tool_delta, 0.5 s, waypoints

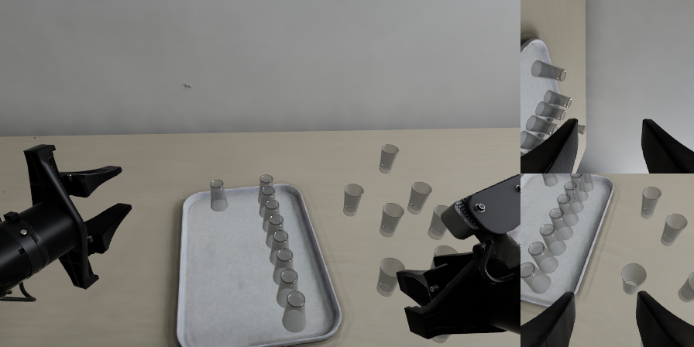R 171 318 223, -32 66 68, 92 4 39, 45. L -186 285 323, 38 22 90, -7 -96 27, 45. Camera 462, -1 63 78, 100 2 0

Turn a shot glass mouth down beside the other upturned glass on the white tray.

R467542495487493508501 L500500500500500500499
